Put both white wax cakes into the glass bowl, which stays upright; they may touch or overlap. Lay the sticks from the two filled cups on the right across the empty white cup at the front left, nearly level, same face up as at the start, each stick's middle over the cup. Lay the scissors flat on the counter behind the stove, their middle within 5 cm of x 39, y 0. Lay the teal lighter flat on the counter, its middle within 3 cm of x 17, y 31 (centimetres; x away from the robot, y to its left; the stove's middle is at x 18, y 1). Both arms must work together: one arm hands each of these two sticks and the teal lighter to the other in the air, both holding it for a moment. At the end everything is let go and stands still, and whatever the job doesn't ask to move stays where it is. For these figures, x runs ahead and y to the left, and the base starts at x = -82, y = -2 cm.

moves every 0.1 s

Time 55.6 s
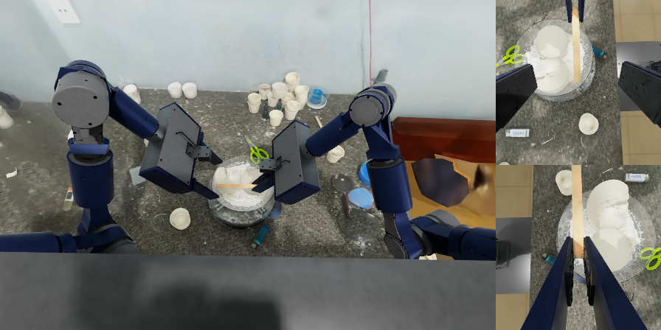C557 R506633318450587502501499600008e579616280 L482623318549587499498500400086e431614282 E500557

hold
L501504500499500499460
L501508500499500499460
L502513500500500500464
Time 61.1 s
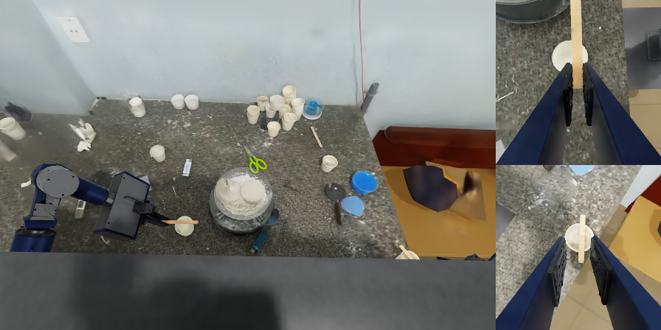C557 R629666279475587543586499552023e622608181 L443673309550586499499500400008e399632244 E500557

R507517497500505500500 L498508499
R502508499 L499504500
hold
hold
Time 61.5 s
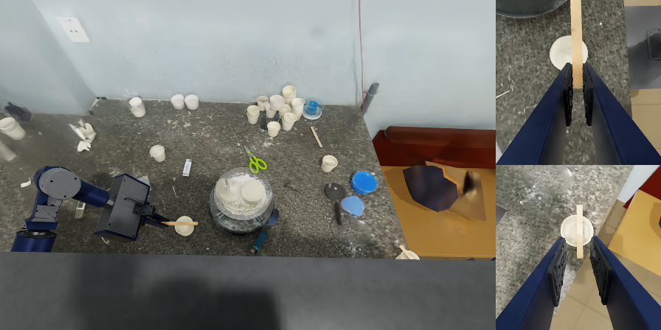C557 R630669279476587544587500549023e619609180 L442675309550586500499500400008e399632243 E500557

hold
R501504500 L500503499
R502509499 L500506500
R502514499500501500500 L499510500
R502519499500502500500 L499514500
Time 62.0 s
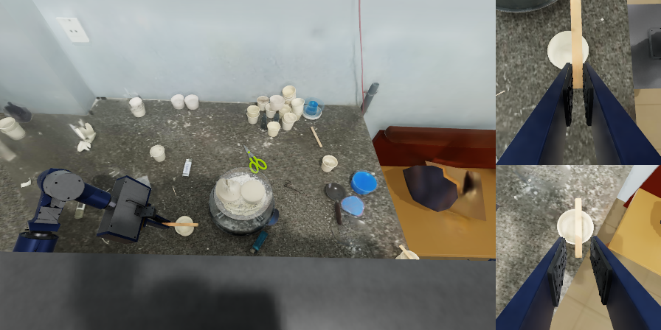C557 R630674278476587544588499548023e618610180 L442678309550586500499500400008e398632242 E500557

R502520499 L500515500499501500493
R501520500 L500515500
R500518500 L499513500
R500516500 L500511500
